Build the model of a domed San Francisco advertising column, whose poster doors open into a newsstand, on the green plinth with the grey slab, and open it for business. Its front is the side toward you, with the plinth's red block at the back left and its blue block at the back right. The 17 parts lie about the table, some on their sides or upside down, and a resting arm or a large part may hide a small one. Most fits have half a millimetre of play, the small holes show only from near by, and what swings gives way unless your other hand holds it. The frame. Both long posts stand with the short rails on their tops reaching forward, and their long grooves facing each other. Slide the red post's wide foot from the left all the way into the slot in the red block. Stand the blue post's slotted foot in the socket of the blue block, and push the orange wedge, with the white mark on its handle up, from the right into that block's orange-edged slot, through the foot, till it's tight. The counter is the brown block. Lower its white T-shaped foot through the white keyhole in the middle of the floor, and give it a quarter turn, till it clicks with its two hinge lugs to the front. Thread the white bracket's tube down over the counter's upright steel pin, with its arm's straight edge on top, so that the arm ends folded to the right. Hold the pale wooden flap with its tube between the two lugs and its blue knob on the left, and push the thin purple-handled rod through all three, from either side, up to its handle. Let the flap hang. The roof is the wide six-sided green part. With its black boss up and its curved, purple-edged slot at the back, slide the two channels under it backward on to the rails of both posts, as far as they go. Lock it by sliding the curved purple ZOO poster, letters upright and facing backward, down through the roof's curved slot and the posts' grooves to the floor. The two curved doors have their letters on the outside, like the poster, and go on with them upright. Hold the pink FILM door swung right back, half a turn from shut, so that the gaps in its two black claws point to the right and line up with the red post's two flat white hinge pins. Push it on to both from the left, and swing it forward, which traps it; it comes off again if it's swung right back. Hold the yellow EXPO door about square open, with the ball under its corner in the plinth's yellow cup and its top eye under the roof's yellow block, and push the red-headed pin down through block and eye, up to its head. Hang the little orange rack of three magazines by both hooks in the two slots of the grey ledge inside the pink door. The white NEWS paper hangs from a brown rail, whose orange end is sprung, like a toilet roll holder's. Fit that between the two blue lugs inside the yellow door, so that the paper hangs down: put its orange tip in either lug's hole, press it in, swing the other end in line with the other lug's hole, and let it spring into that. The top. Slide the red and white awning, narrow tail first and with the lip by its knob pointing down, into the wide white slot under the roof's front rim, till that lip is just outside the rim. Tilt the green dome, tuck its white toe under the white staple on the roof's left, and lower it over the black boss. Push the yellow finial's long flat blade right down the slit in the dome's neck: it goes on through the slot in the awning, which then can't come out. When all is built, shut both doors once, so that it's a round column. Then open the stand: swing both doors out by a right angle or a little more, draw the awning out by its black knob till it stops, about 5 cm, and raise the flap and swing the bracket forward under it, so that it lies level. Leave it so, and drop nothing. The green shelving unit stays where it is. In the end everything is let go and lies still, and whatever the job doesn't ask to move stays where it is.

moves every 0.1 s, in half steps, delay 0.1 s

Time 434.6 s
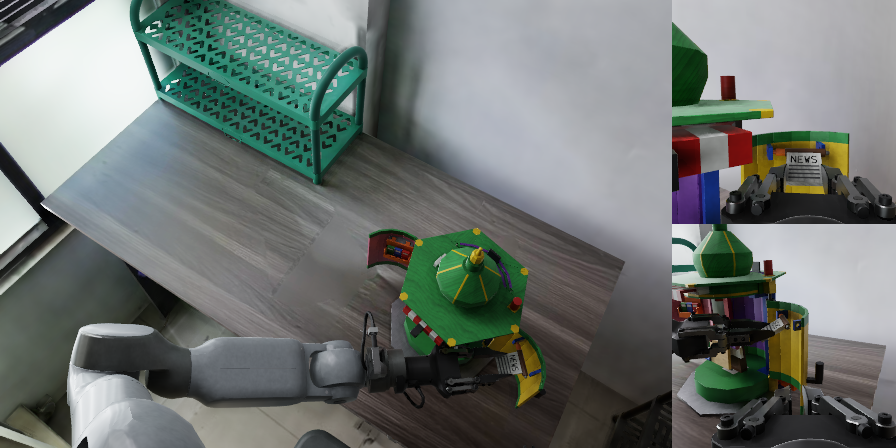C559 R575734286511521597599501488014e618660161 L573730321600499504504503400035e418690304

L498498512500494502490
L498498514500492500490
L499500508500490500490
L501502504500488500490
L502502502498488500490
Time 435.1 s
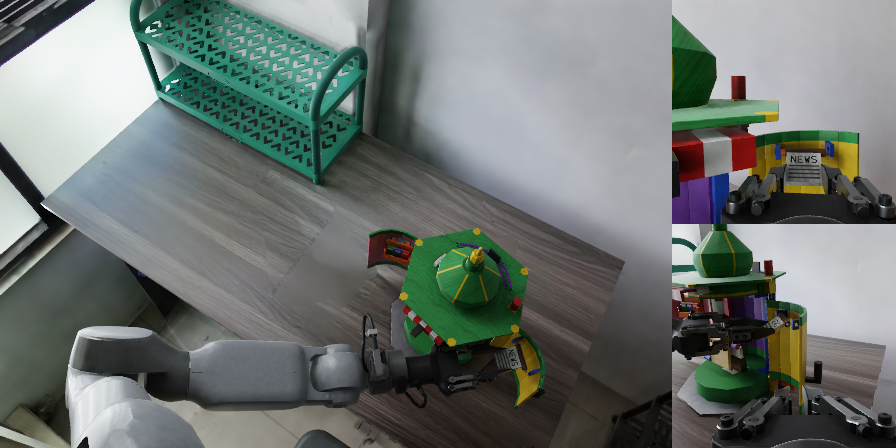C559 R575734286511521597599501488014e618660161 L573729323599499511511504401035e418691302

L502502502498486500490
L502502502500486500490
L502502498500488500490
L502502500500486500490
L502502500500486500490
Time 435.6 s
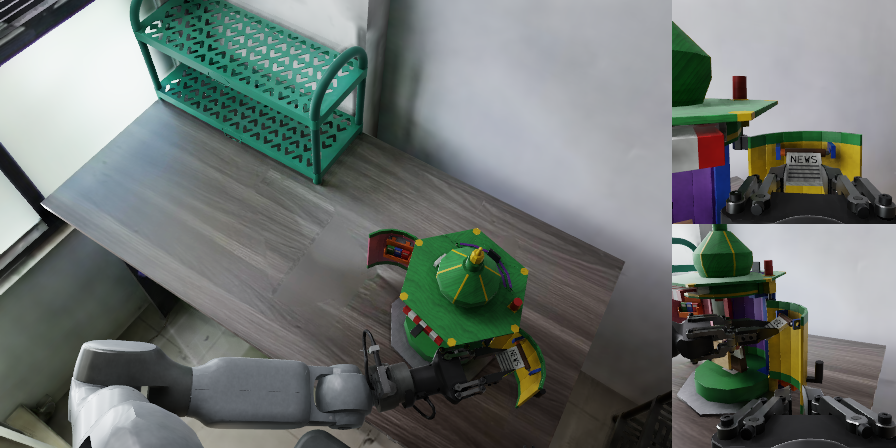C559 R575734286511521597599501488014e618660161 L574729323597499523523503403035e419694298

L502502500498488500490
L500500502498488500490
L500502502500492500490
hold
L499502504
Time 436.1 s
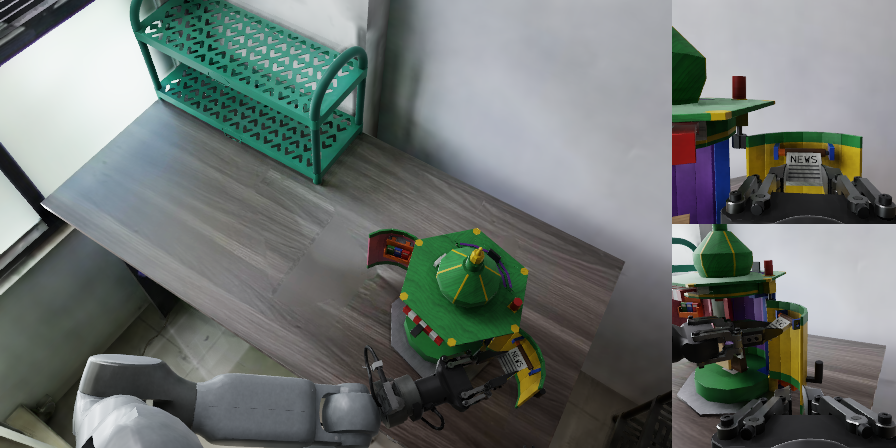C559 R575734286511521597599501488014e618660161 L575729322595499530530503405035e420697295

L497502505
L497502505
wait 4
L500502500
L502502498498500498490
L503502493
L505502491
L503502493
L501502496
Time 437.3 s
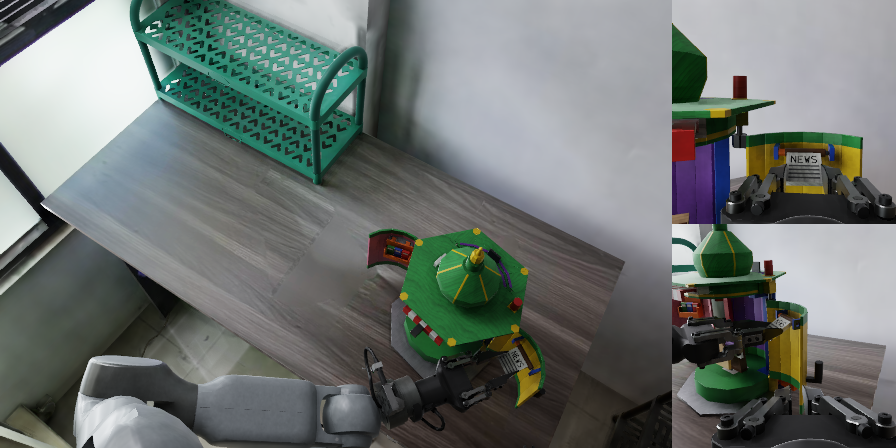C559 R575734286511521597599501488014e618660161 L575729322595498530530502405035e420697295

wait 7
L500502498
hold
hold
hold
hold
L500500500500500502514
L500500500500500502508
L500500500500498500506
L500496500
L502494498
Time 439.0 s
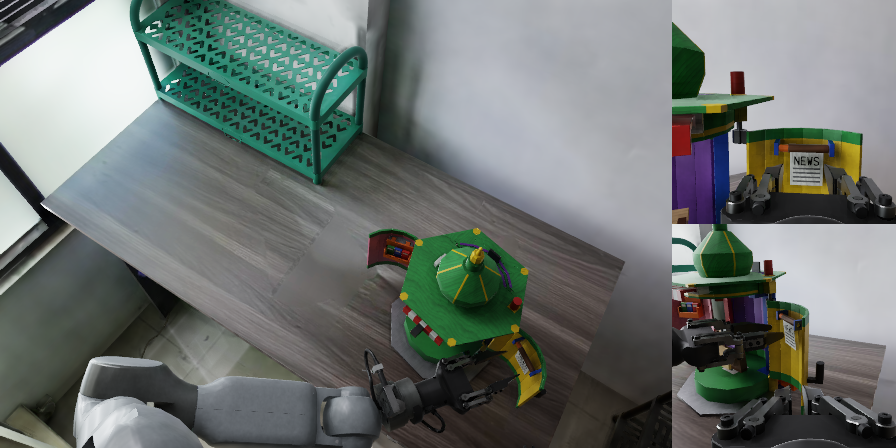C559 R575734286511521597599501488014e618660161 L575730321595500531531502405043e420697294

L502492500
L504492499
L504492499
L502492500
L502492500
L502492500
L502492500
L502492500
L502492502
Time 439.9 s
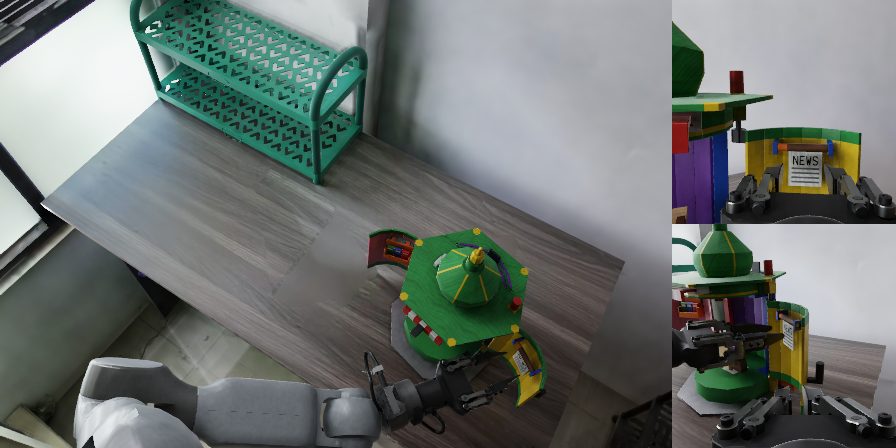C559 R575734286511521597599501488014e618660161 L575730321595499531531502405043e420697294

L502494502
L502496502
L502496502
L502496502
L500496502
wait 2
R519504519496490501512 L472496490
R537510539492478501512 L444496481
R546500531497486494509 L457506483
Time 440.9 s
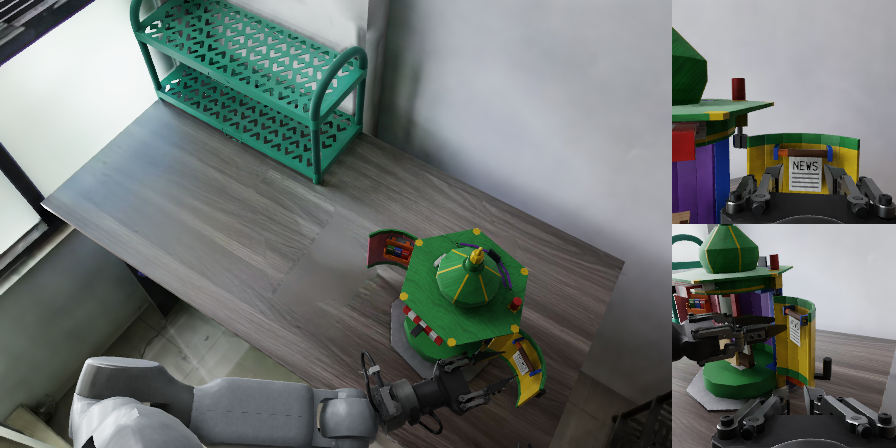C559 R576736289502525597600504497023e619658162 L570729320595498531531502405043e417695294

R542496524499490494500 L458504480501506504483
R528506526496484499500 L444500477503508508483
R544504533495484497500 L427508475504508510489
R546502535495484497500 L431506473504512512500
R544502533495484497500 L428506479506516515500
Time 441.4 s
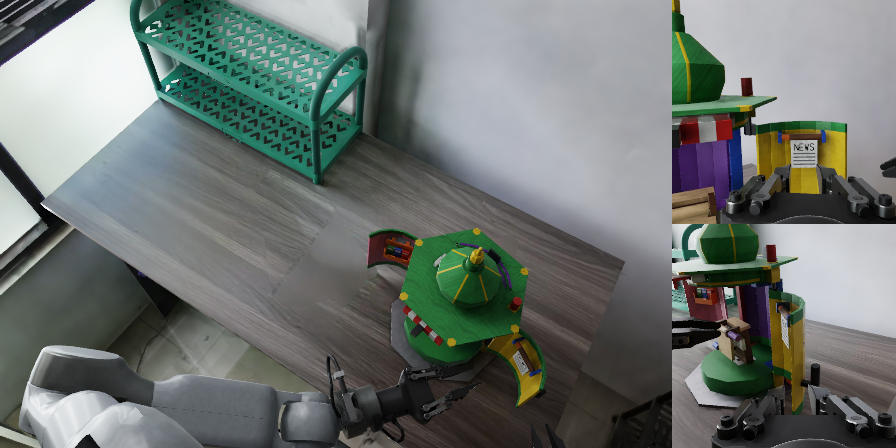C559 R583738295489528595599503511026e622653164 L556730315597504524524506403027e404684296

R546502535497484496500 L428506483506518515500
R532500523500492498500 L434506503505518517500e452428516
R520496511 L435508523503516520500e458426519
L441504536505514517500
L450506542505514515500
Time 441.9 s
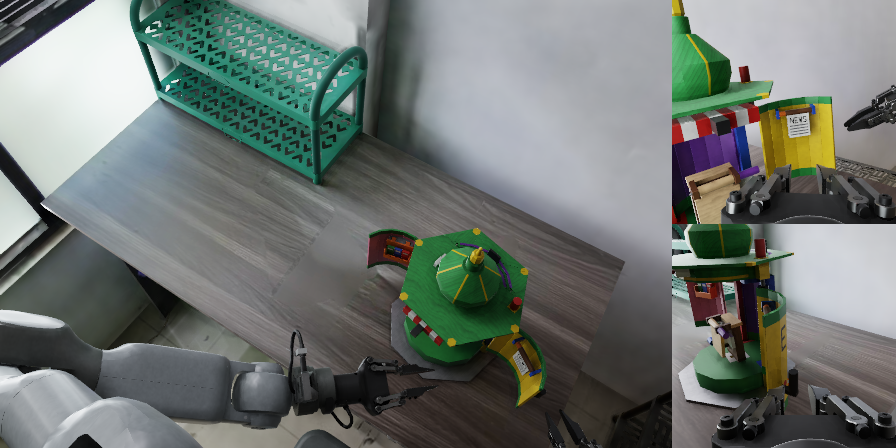C559 R589738300483530594598502518026e623652165 L539732316598519509507513401027e393667301

L456504556503512516500
L454504566505510515500
L454506566503510516500
L454508566501510516500
L454506568500508514500
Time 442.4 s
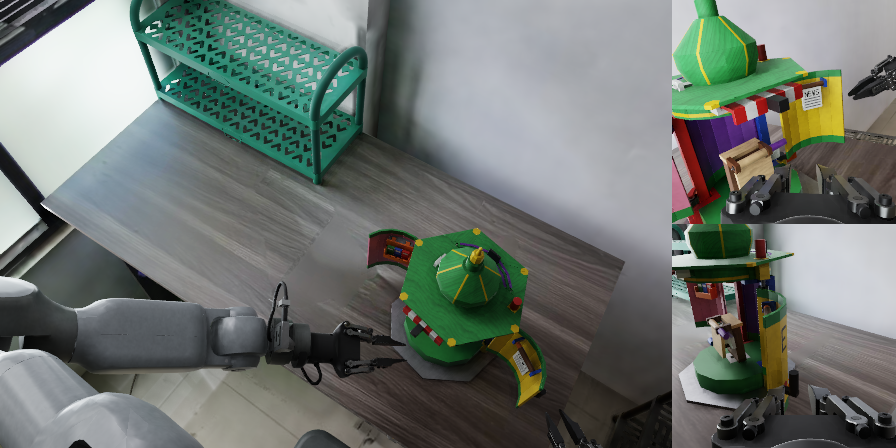C559 R589738300483530594598502518026e623652165 L528733329595532498494513401027e390654306

L454506568500506514500
L452508568498506514500
L452506568498506512500
L455506574498504511500
L460506575495502509500
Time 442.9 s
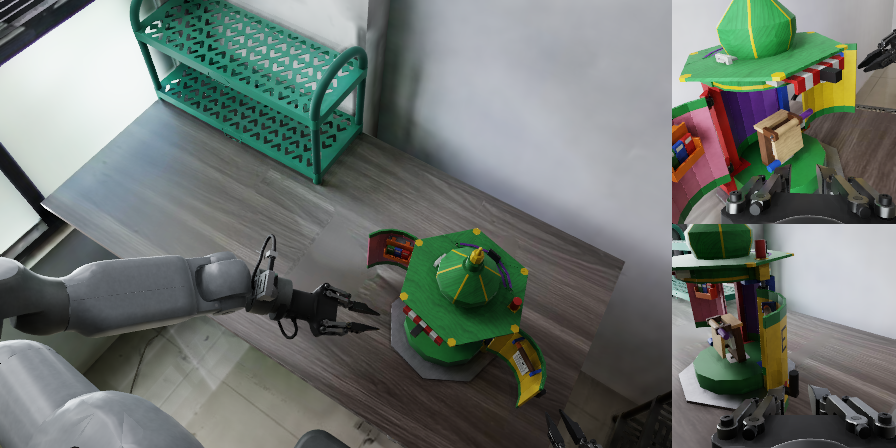C559 R589738300483530594598502518026e623652165 L518735342591541491486510402027e389650308

L464504577495502509500e509520503
L474504577497502507500e515532506
L483504582497500505500
L487506581497500505500
L491502584499500504500
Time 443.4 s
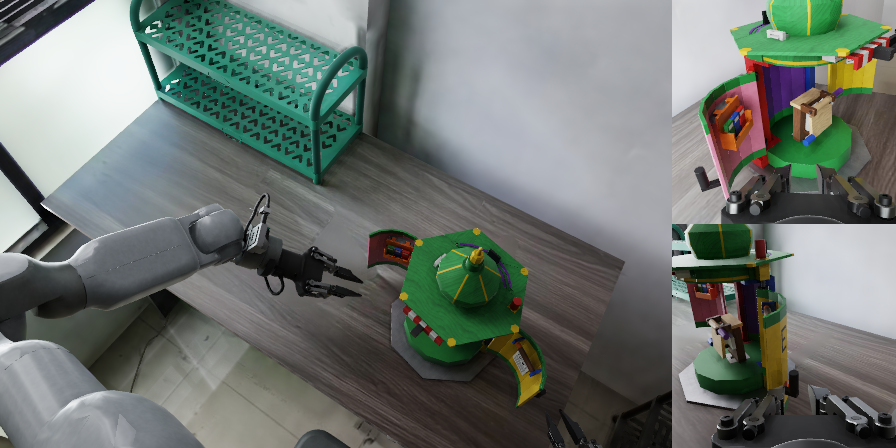C559 R589738300483530594598502518026e623652165 L511736359588546485482504402027e393656310

L493504584496498503500
L494504578496498503500
L495504556
L495502545
L496504537498500502500
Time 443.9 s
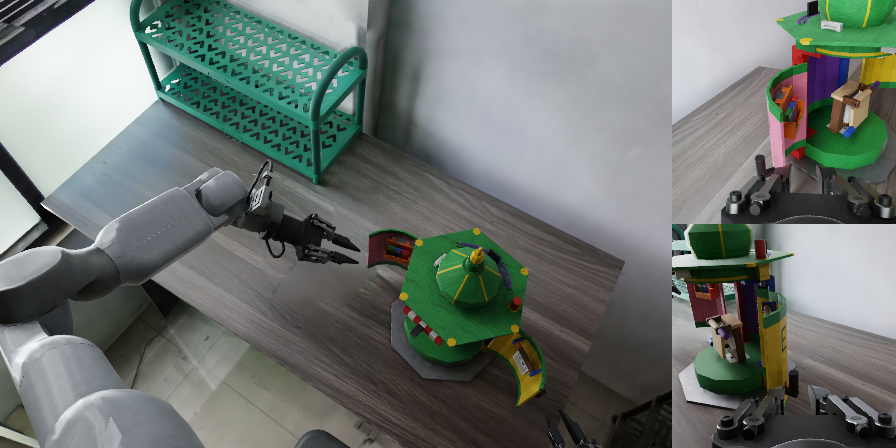C559 R589738300483530594598502518026e623652165 L510737376587547484481502402027e402663316

L498502537
L497502533
L496504527498500500500e522516509
L497502521e521516507
L499500520
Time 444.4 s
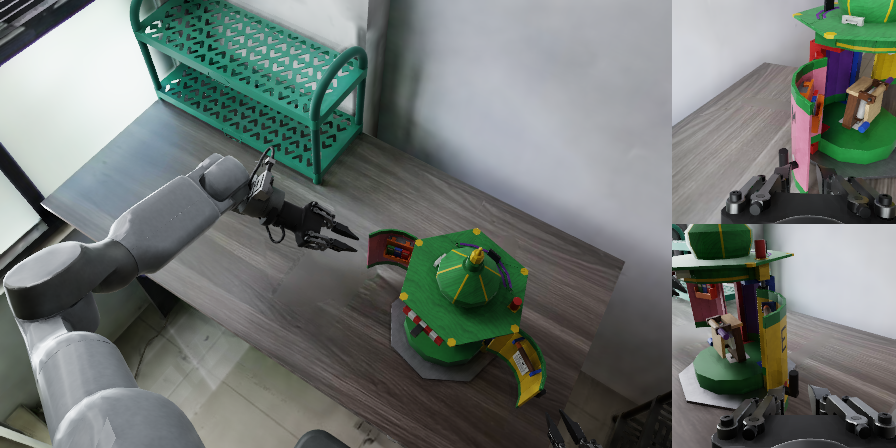C559 R589738300483530594598502518026e623652165 L510737383586548482480500402027e408667319

L497500519
L499500518498500502500
L499500518
L500500512
L499504504
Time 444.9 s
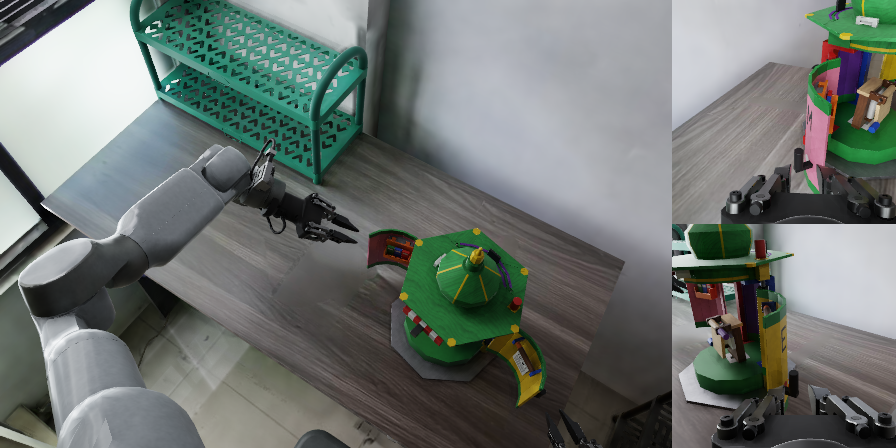C559 R589738300483530594598502518026e623652165 L510737387586548482480499402027e411668320

hold
hold
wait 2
R495508517 L516508497
R493512530 L530514497
R491512534 L536514494
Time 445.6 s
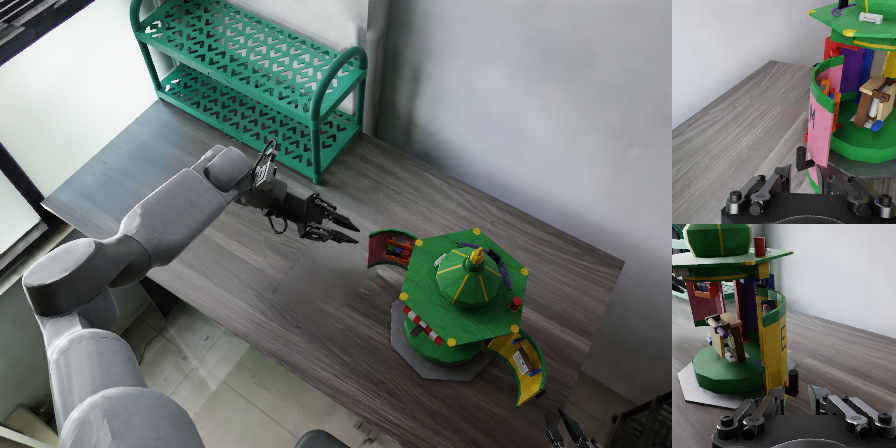C559 R588739302483530594598502517026e623654166 L513739386586548482480499402027e413669321

R495508529 L526510498
R497504519 L512506502
R497502517 L510506500
R496506515 L510508500
R497506517 L514508498
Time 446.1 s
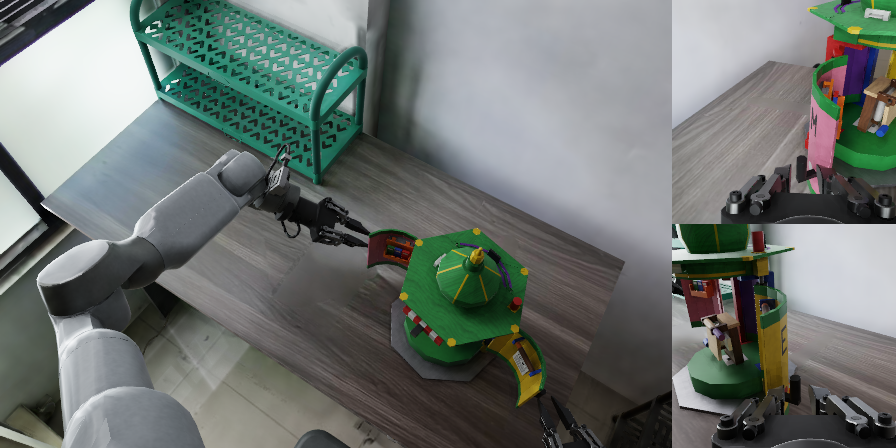C559 R587741306483530594598502518026e622659169 L517741386586548482480499402027e416671322

R497506517 L512508500
R497504517 L512508500
R497504517 L512508500
R500502510 L506504499
R501500506
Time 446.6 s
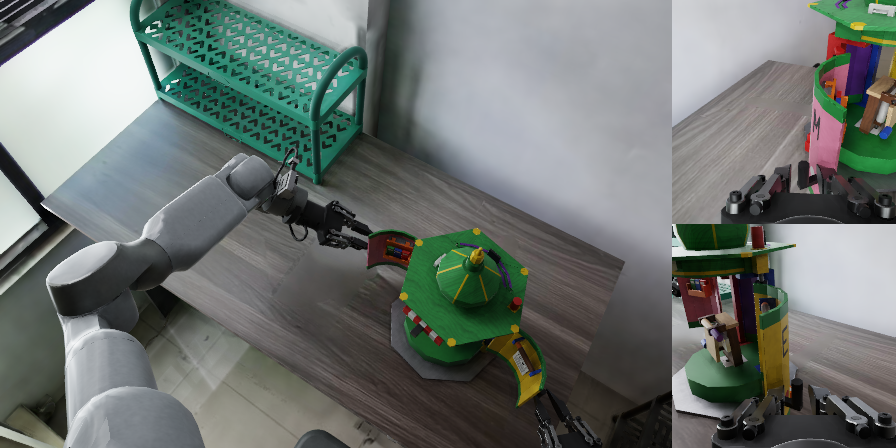C559 R587742309483530594598502517026e622661171 L520742386586548482480499402027e418672322

hold
hold
hold
R500500500498500500474 L500500500500500498473
R500500500498500500474 L500500500500500498473
R498498500500500500484 L498502500500500500484
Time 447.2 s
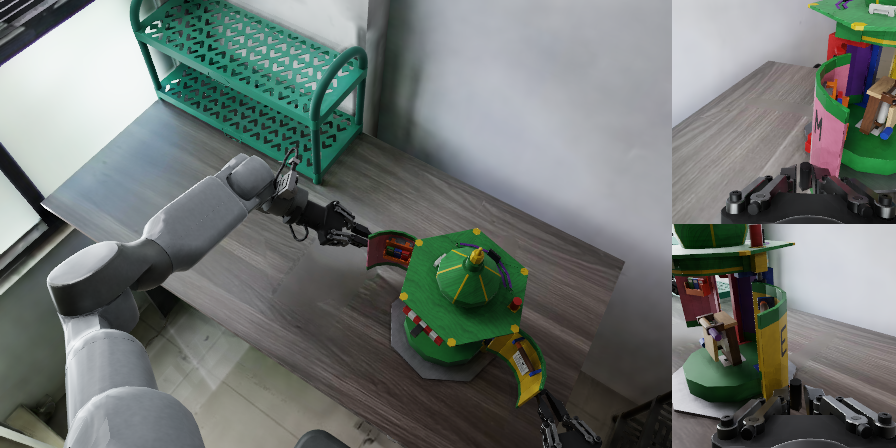C559 R587742310483530594598502517013e622662171 L520742386586548482480499402013e418672322

R500498500502500500490 L500502500500500500490
R500498500500500500490 L500502500500500500490
R500498500500500500490 L500502500500500500490
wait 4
R478498491 L489500480
R457498483 L479502461
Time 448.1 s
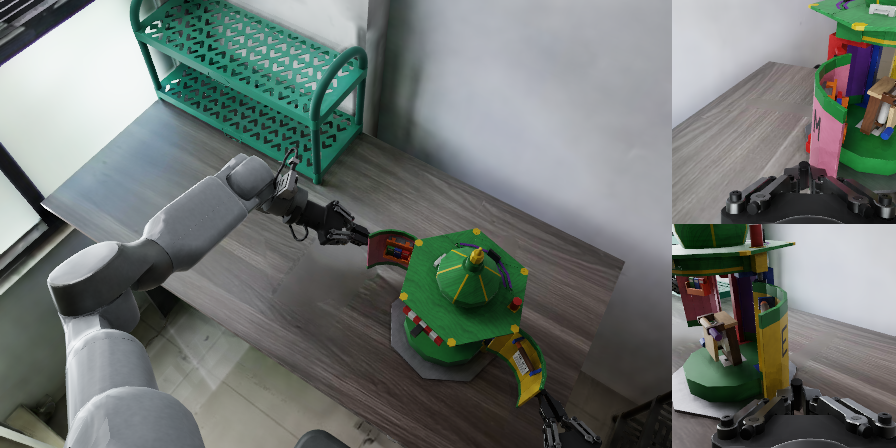C559 R587742310484530594599501517011e622662171 L520742385586548483480500402011e416672321

R438502478500502502490 L479502445498504500490
R434502482 L483502444
R429500489 L487502443
R430500495500500502490 L490502441500504500490
R429498501500502502490 L496502438
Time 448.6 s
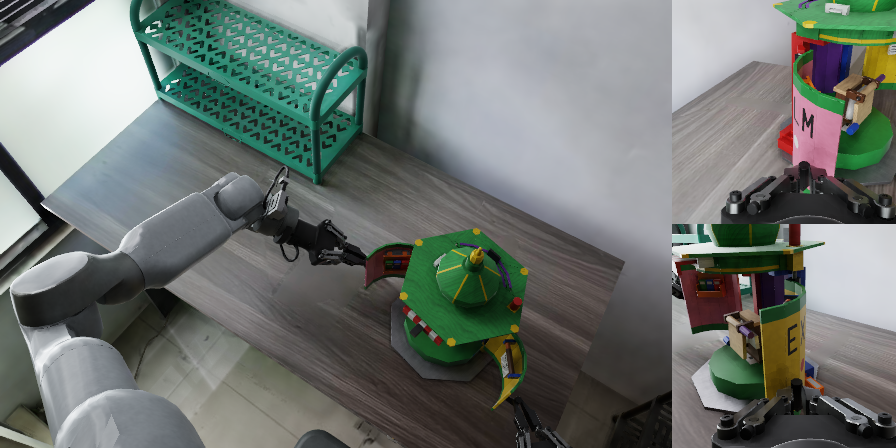C559 R573742306485530594599501515011e620665170 L516742372586547481478500402011e407669316

R430498507 L502500439
R434498515 L506500438498504500490
R436498518500502502490 L510500440
R441498526e472552515 L517500443
R442498530500504502490e468554517 L521500442498504500490
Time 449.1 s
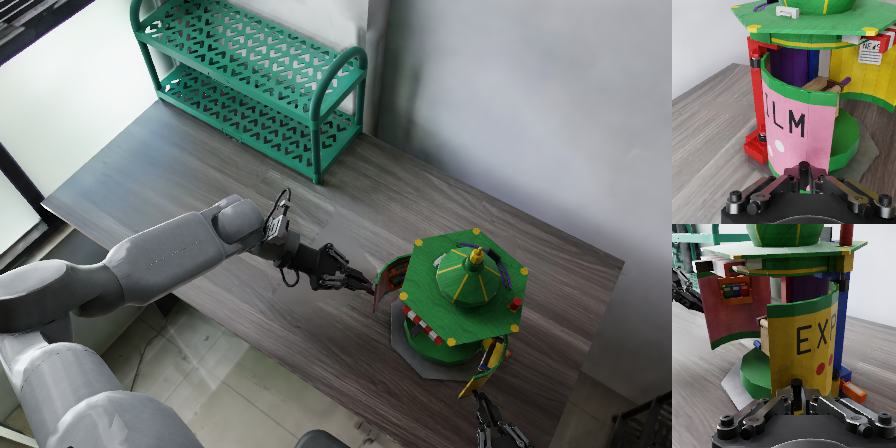C559 R559742308486531594599501514011e616673173 L518743360586548480477500403011e401666312

R449498535 L527500443e494508487
R449498539 L530500447e496512486
R470498525 L519500465
R476500526502502502490 L520500471498504500490
R476502528 L522500472
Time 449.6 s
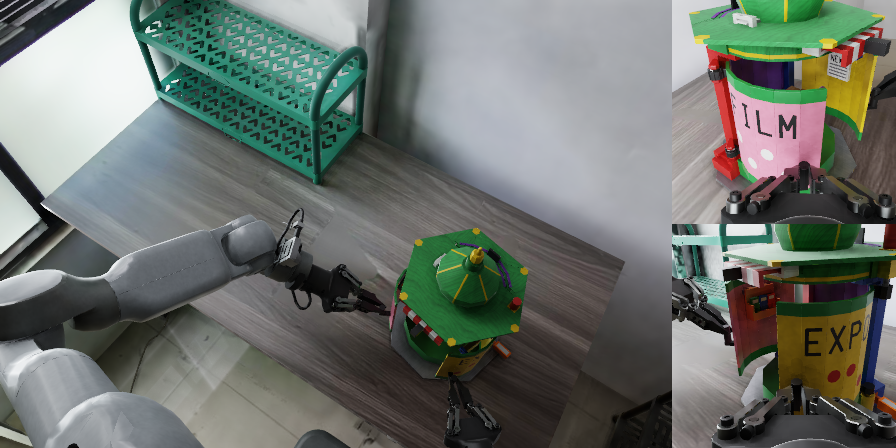C559 R548742315488530595599502512011e610683178 L523743349585547478475499403011e399667310

R475500530 L525500470
R485500519 L513502482
R490500516 L512502486
R490500516500502500490 L514502486
R491500518 L516500483
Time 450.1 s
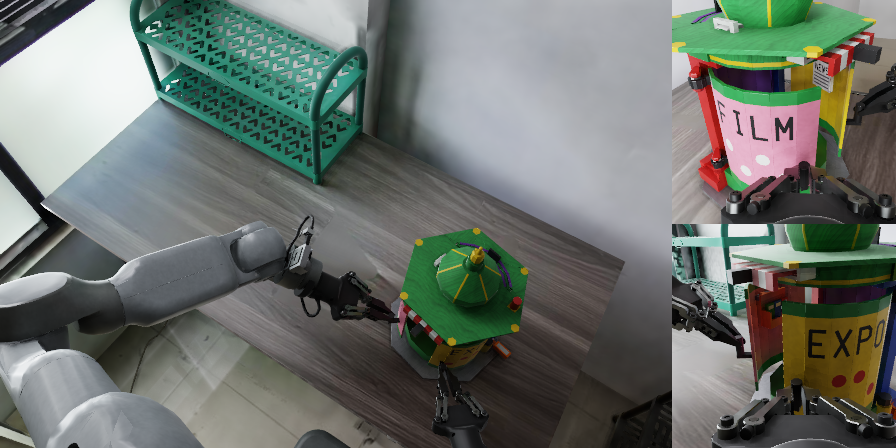C559 R544742321489530595599502511011e608688182 L528743345585548477474499403011e400668310

R490500516 L512500486
R492500515 L512502488500502500490
R492500515 L512502488
R492500515 L512500488
R495500509 L507500491
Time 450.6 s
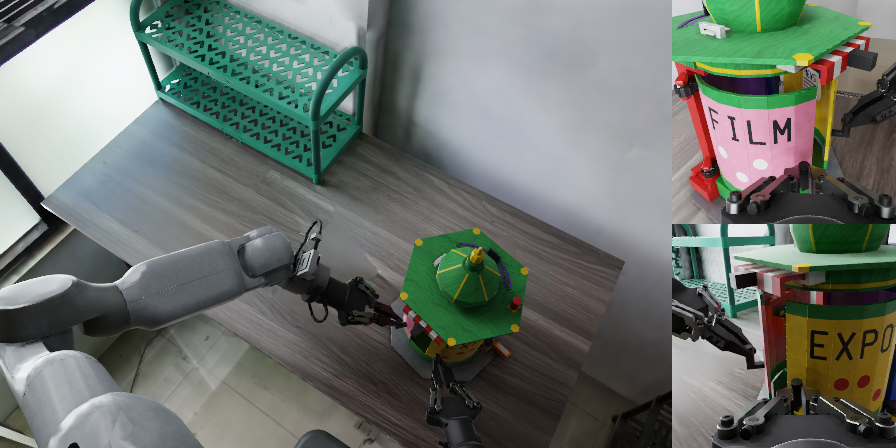C559 R542742324489530595599502511011e606690185 L531743343585548477474500404011e401670310

R499500504 L503500493
Re491506497 L501500496
Re491506497 L501500496
hold
hold
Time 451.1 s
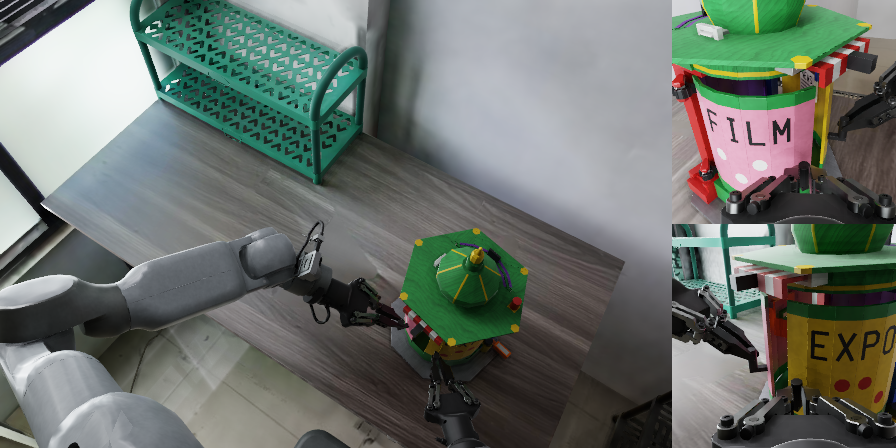C559 R542742325489530595599502511011e605691185 L531743342585548477474500404011e401670310

hold
R499500504 L503500495
R497500507 L507500493
R495500509500502500490 L511502492
R496500511 L511502492
R494500513 L509500494
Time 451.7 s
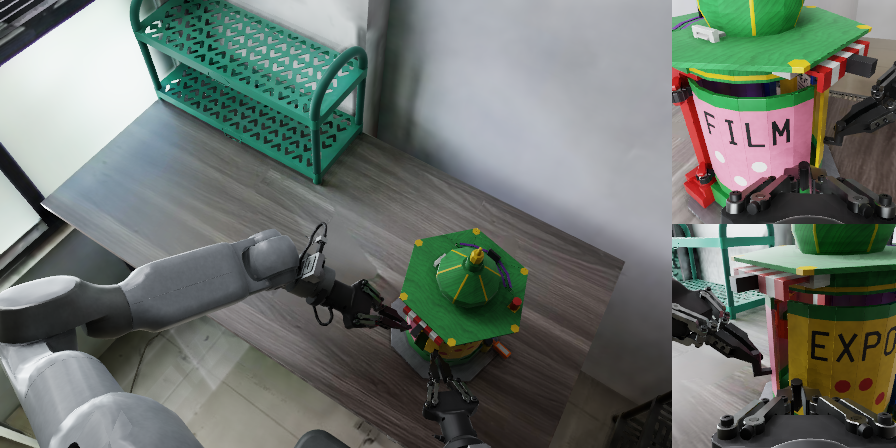C559 R541742326490530595599502510011e604692186 L533743341585547477474499404011e402670310

R496500513 L509500494
R496500511 L509502494500502500490
R496500511 L509502494
R496500511 L509502494
R496500511 L509500494
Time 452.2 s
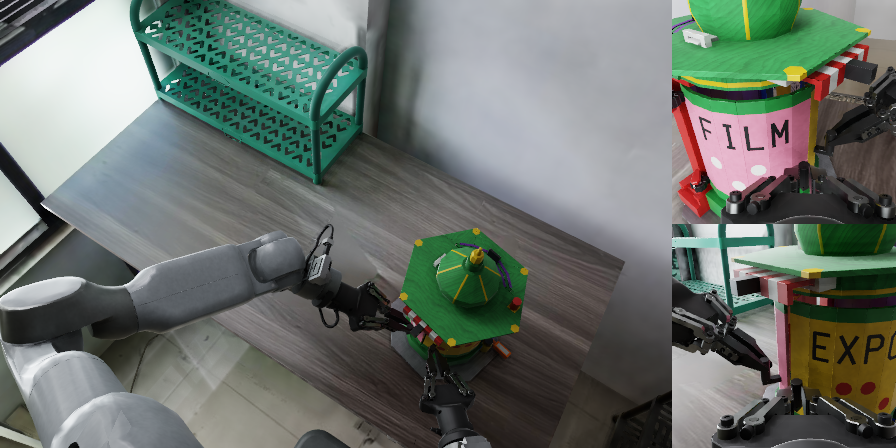C559 R540742329490530595600502510011e602694188 L536743340585547476473500404011e403672310

R497500509 L506500497
R500500500 L500500500
R500500500 L500500500
hold
hold
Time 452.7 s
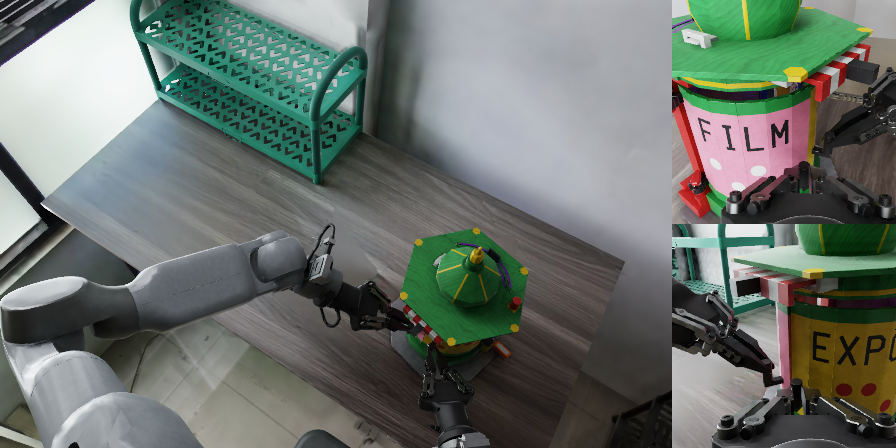C559 R540742330490530595600502509011e602694189 L536743341584548476473500404011e403672310

hold
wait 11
R509498478 L479500507
R515498457 L456502517500498502490
R525500443 L442504530
R530502445500498498490 L447504535
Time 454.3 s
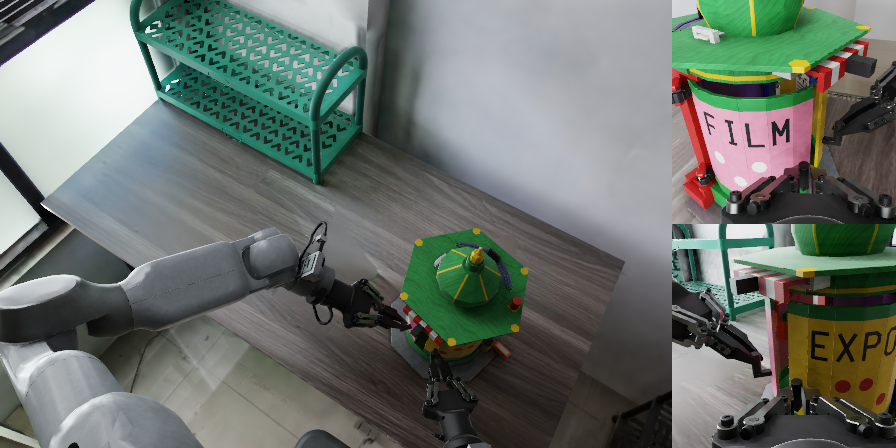C559 R542742325490530595599503510011e604691185 L531742342585547476473499404011e402670310

R534502448 L452504540500496500490
R539502451500498498490 L455504546
R543502455 L458504551
R548502458498498498490 L461504557503496504490
R553502463 L464504565503494504490
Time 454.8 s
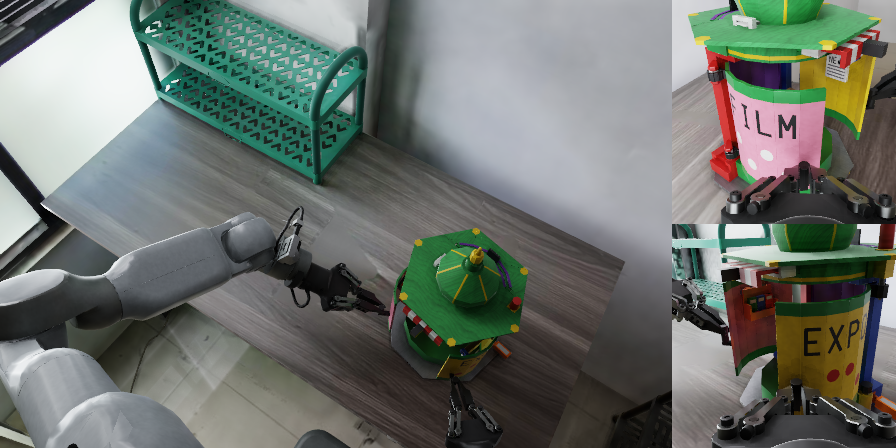C559 R550742314488529595599502512011e611682176 L522742351585546476474499404011e400667311

R555500467500498498490 L466504568503494504490
R558502472 L473504569502494502490
R561502478500498498490 L480502564
R562502484 L486502565500494502490
R565502488500498498490e511466478 L490502566500494502490e530522511
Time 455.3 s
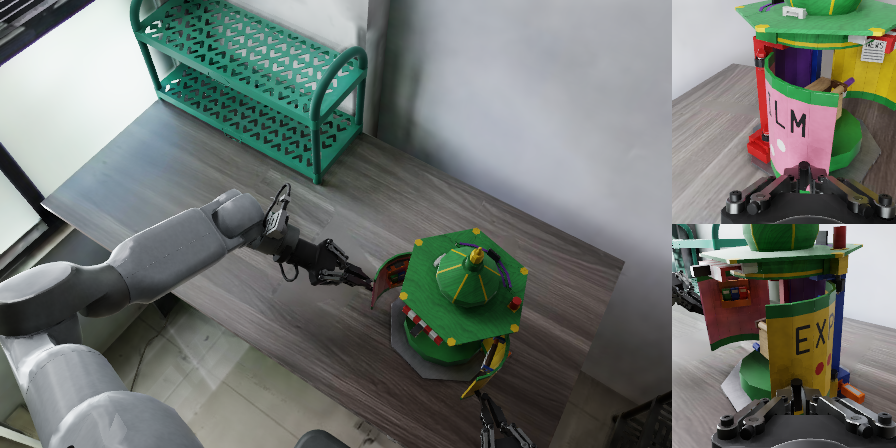C559 R564742307485529594599503514011e616670170 L516742366586547479477499403011e405669314

R564502494e507472483 L498502565e534524513
R569500499 L503502566502494502490
R559500505500498498490 L508502560
R552500508 L509502545
R544498509 L510502537
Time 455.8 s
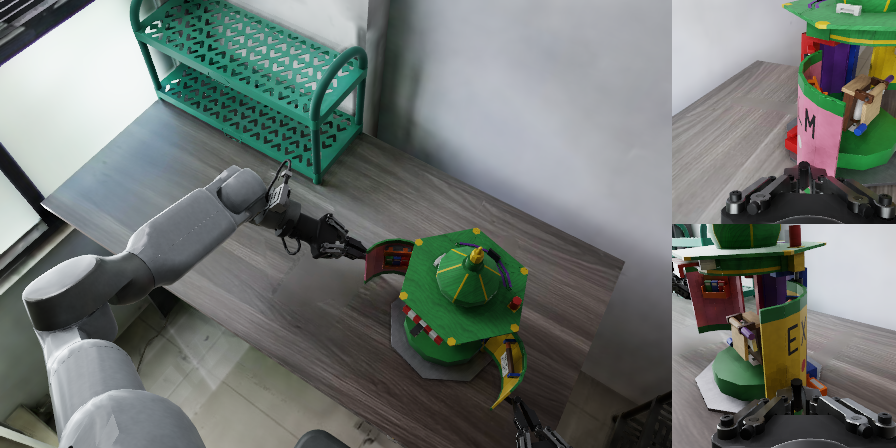C559 R578742307483530594599502517011e619665168 L518742380586548481479499402011e412673317

R525498506 L505502521
R519498505 L505502515500498500490
R517500507 L506502515
R520500509 L507502517
R517498507 L506502515
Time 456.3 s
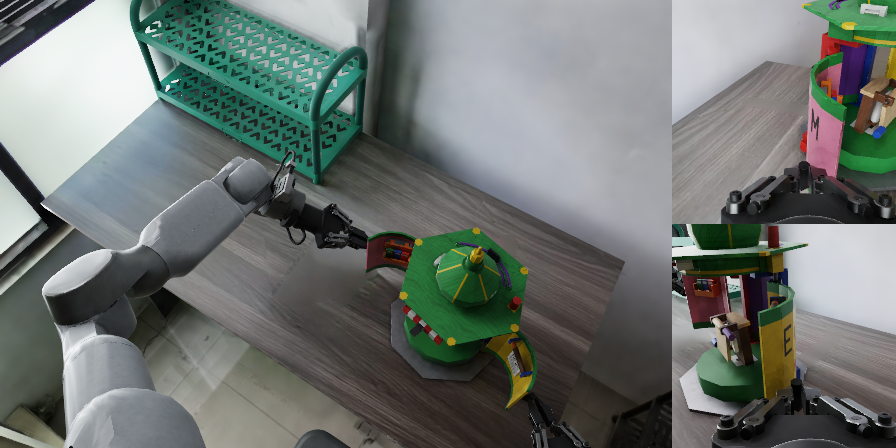C559 R583742308484530594599502517011e620664168 L519742385586548482480499402011e417674320

R515500506 L506502513
R515500506500498500490 L506502513
R517500505 L506502513
R511498504 L503502508
R506498501
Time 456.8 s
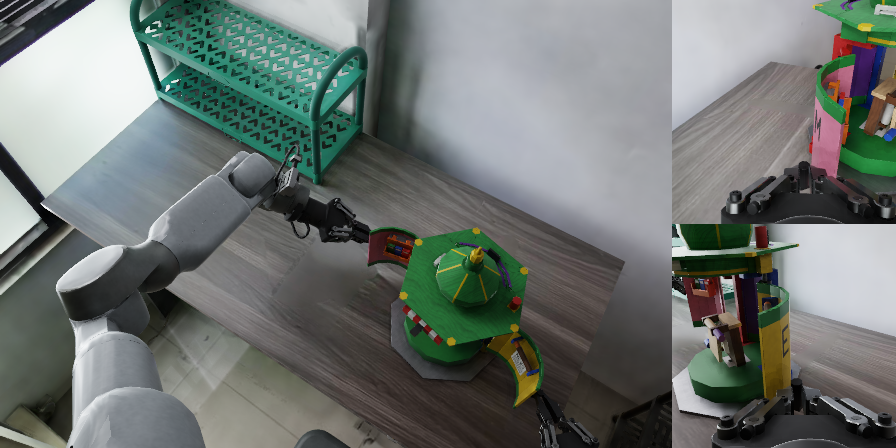C559 R586742309482530594598502518011e620664169 L521742387586548482480499402011e421675322

hold
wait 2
R502500500500500500514 L500502500500498502514
R502500500500500500514 L500502500500498502514
R502500500500500500512 L498500498500500500512
L497496505
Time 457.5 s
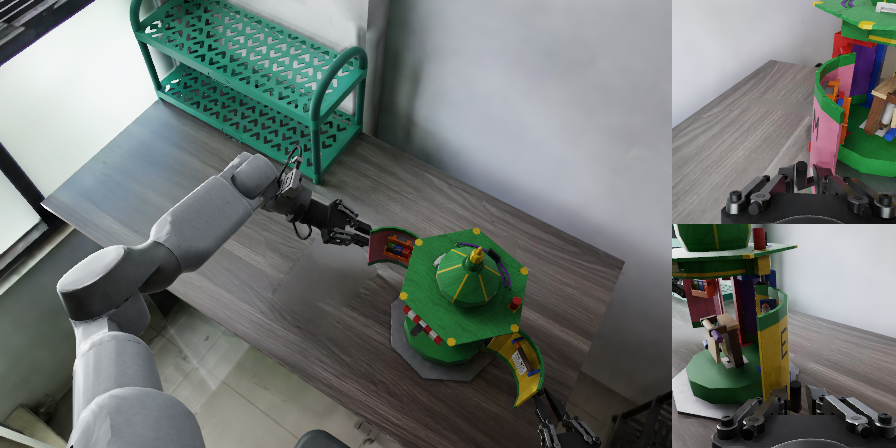C559 R586741309482529594598502518022e620663169 L522743387586548482480499402021e421675322

L497496507
L497496507
L497496507
L497494507
L499494506
L499496504
L499496504
L499496504
L499496504
L499496504
L499496504
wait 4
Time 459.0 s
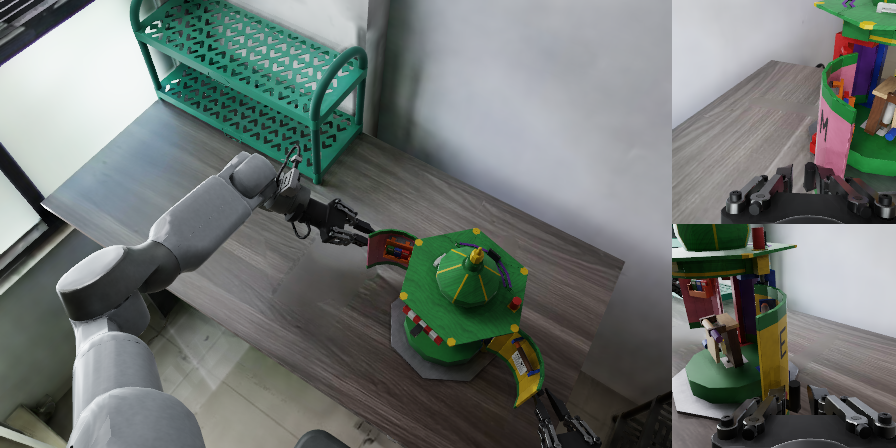C559 R586742309482530594598502518024e620662168 L521743387586548483481499402023e419674321

hold
R504492475 L474486504
R508482452 L448470506
R509488454 L453476508
R483496456500502498482 L476494476489494498500
R456498452504502499482 L491504443481488493500
R448504452502500502488 L485512442481490495500
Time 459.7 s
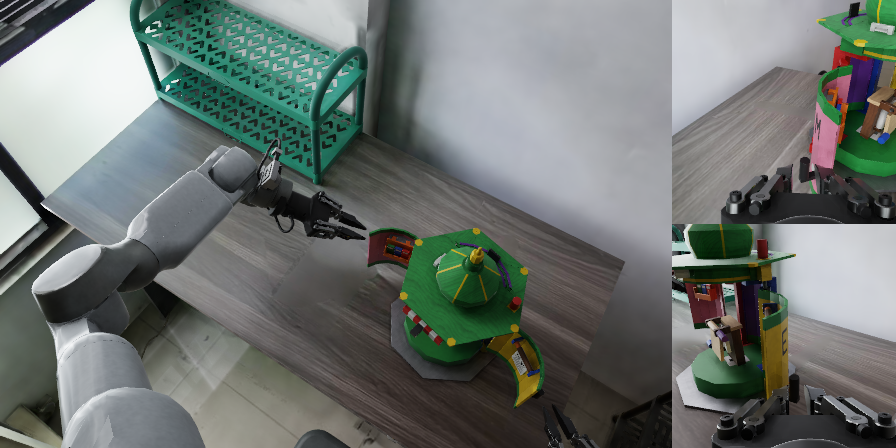C559 R586738301484528595599501517012e621657164 L513737387588545484485495401023e414672319

R445510460503502504500 L492510440481492495500
R436508468505502503500 L499508441479488493500
R426510469505502503500 L496514438479488495500
R429508497509502503505 L496514436479488495500
R427510524511504504505 L497510434479488493500
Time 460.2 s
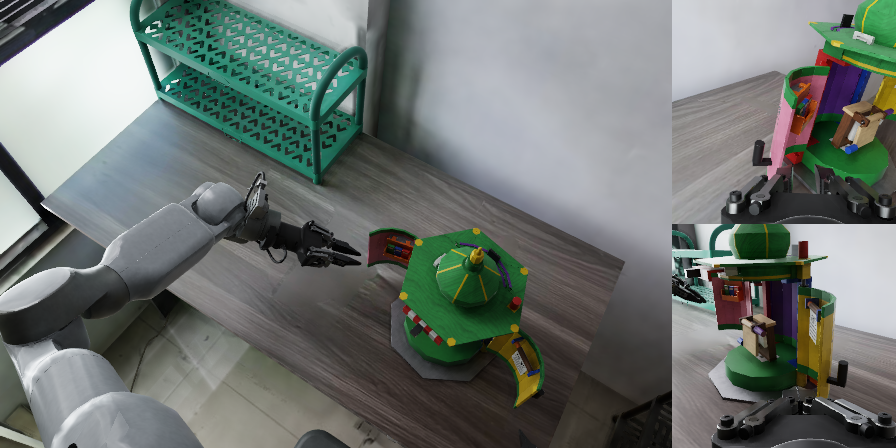C559 R571740293486523596599500515001e617661163 L511739373592537488497477403023e402671310

R438508532511504506500 L496512440481490493500
R455508548509504505500e461572512 L499512445481490493500e476506465
R474508565509504503500e463570520 L500512449479488493500
R481500570509504503500 L500510451479488493500
R489500571507502503500 L503510453479488495500
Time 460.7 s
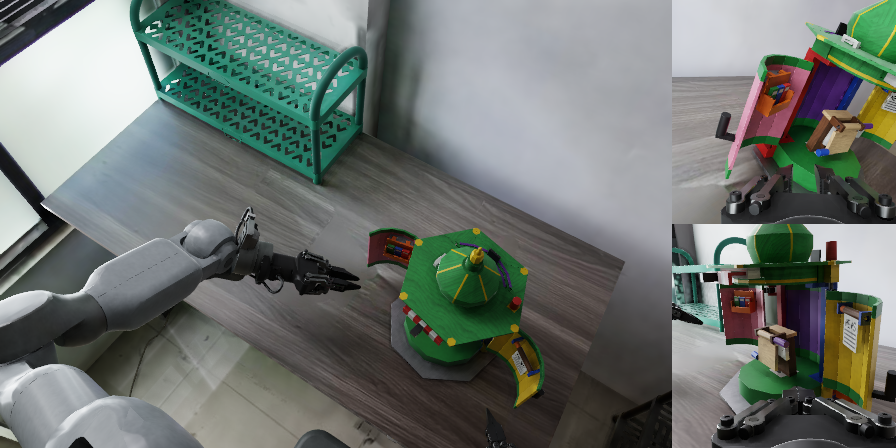C559 R562742303488516598599502512001e611676166 L511741362595529492505461408023e396671303

R496498578506502501500 L502510461479488493500
R500498577506502501500 L504510461481488493500
R498496575506502501500 L504512465479488493500
R500498577506502501500 L508508464479488493500
R500496575506502501500 L507508470479488493500
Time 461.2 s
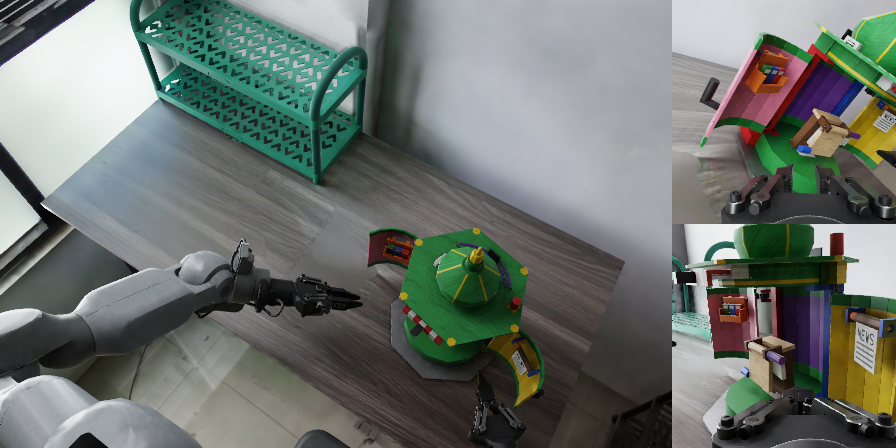C559 R561743320489512599599502510001e606686175 L511742354597522500512445417023e393671297

R501496546 L509508466474486492500
R499496518e487514506 L511512468472482490500
Re491506497 L514514463470482491500
L515512465468482489500
L518510471468480489500
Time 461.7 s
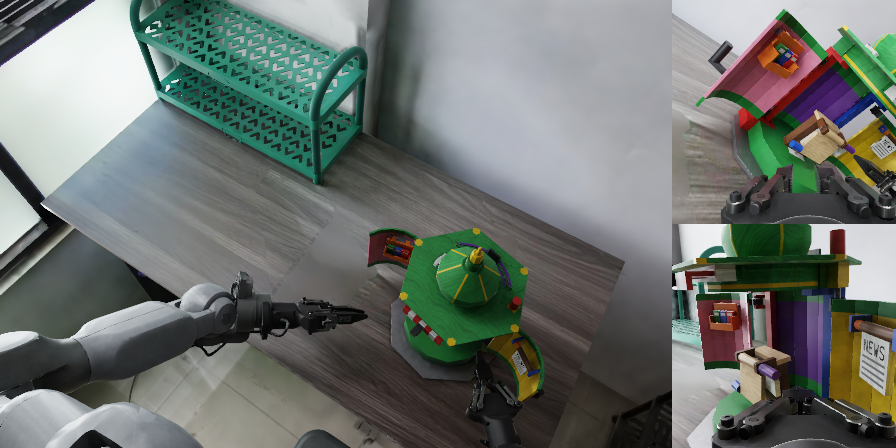C559 R561743328490509599600502510001e603691180 L514744348598515512519424438023e392674290

L518512475470480491500
L521510476470482489500
L523510482470482489500e509534458
L526512488468480489500e513536457
L529510491468480489500
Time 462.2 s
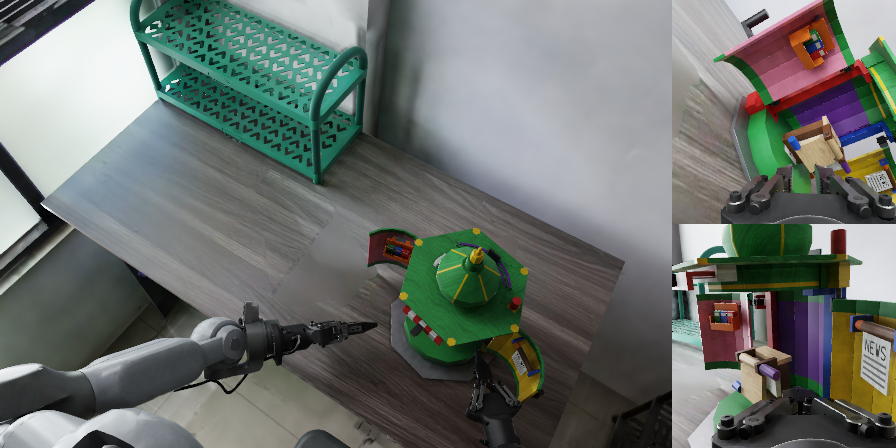C559 R561743328490509599600502510001e603691180 L518747345596511525520410462023e393680283

L534510497470482489500
L537510502470482489500
L535508506472482490500
L532504509478484491500
L529502505483488493500
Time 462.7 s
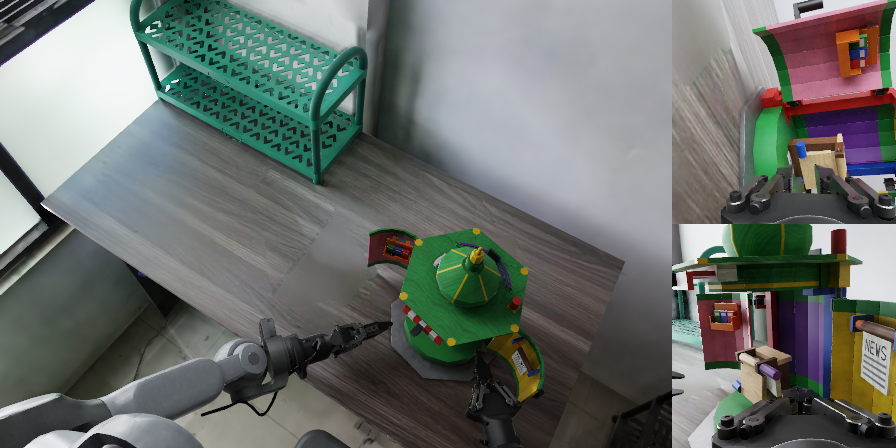C559 R561743328490509599600502510001e603691180 L526750346591511540516402493023e398689275

L516500501491494495500
L514498500493496495500
L514502502489494496500
L516504501489494496500
L517502503489494496500
